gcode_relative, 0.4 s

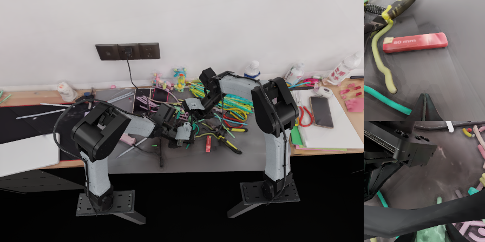R 311 -38 66, -23 61 -76, 94 35 0, 19. L 224 -27 22, -14 -77 -63, -96 25 -10, 0. Camera -146 24 861, 49 -2 -87, -6 -100 -1

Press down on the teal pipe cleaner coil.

T1 G91 G1 X0.6 Y-0.8 Z-2.1 A0.0 B0.0 C0.0 S13.5
T2 G91 G1 X-1.4 Y0.7 Z-6.4 A0.8 B0.6 C-0.3 S0.0
